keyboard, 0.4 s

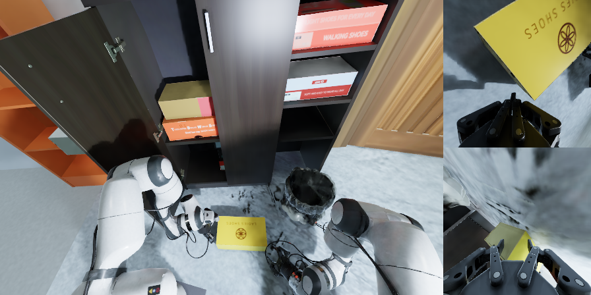R 143 1165 255, -46 50 73, -49 54 -68, 62. L -195 1146 315, 24 91 -34, 69 -41 -60, 0. Camera 1218, -9 73 68, 99 12 0

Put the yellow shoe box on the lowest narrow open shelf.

R> a5 w11 L> d3 f1 w3 x1
